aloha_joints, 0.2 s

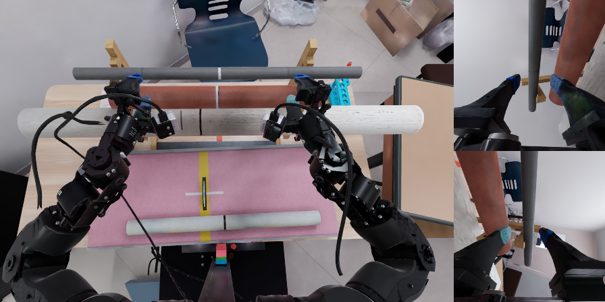R joints 42 53 -39 112 -14 29 -38, 421 -169 377, 95 13 -27, 27 0 96, 54. L joints -41 -51 37 111 13 -30 38, 423 161 381, 96 -15 -26, -26 0 -97, 54. Camera 145 -3 833, 29 -3 -96, -3 -100 2
[-0.717, -0.898, 0.643, 1.937, 0.232, -0.523, 0.664, 0.59, 0.726, 0.918, -0.674, 1.952, -0.237, 0.499, -0.665, 0.59]

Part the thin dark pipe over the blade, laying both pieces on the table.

[-0.765, -0.831, 0.682, 1.835, 0.284, -0.517, 0.623, 0.58, 0.785, 0.869, -0.702, 1.850, -0.271, 0.511, -0.604, 0.59]
